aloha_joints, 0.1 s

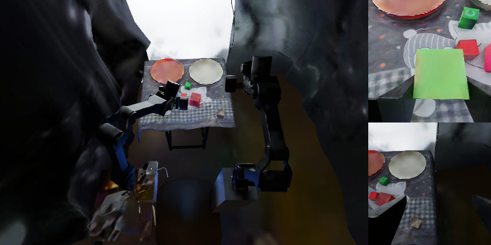R joints -1 70 73 -44 0 -1, 353 -258 268, 75 -1 -66, -1 -100 0, 86. L joints -31 102 61 -12 -16 -19, 401 65 61, 64 -6 -77, -11 -99 -2, 44. Camera -190 -25 913, 48 2 -88, 0 -100 -2
[-0.541, 1.786, 1.062, -0.206, -0.285, -0.332, 0.52, -0.022, 1.230, 1.274, -0.768, -0.004, -0.012, 1.00]

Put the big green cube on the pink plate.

[-0.474, 1.792, 1.270, -0.381, -0.213, -0.238, 0.00, -0.022, 1.230, 1.274, -0.768, -0.004, -0.012, 1.00]
